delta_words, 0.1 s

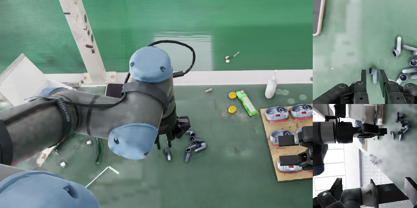R 186 728 339, -98 20 6, 20 98 -2, 88. L -56 834 424, 0 100 0, 99 0 17, 21. Camera 879, -7 84 54, 100 9 0

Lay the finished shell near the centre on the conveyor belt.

R right 0 open 1 L right 4 down 2 near 6 cw 2
